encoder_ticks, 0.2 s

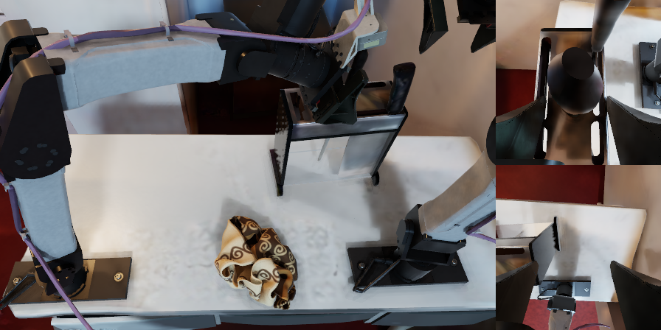R joints -10 86 110 -88 -5 -10, 275 -351 302, 44 0 -90, 2 -100 1, 87. L joints -60 107 93 -16 23 12, 216 -183 230, 7 -89 -45, -100 -8 0, 72. Camera -200 18 653, 56 -5 -82, -5 -100 3
1932,3031,3304,1044,1994,1932,87,1365,3260,3111,1867,2304,2189,72

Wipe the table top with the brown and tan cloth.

1932,3031,3304,1044,1994,1932,87,1364,3243,3113,1875,2300,2194,58
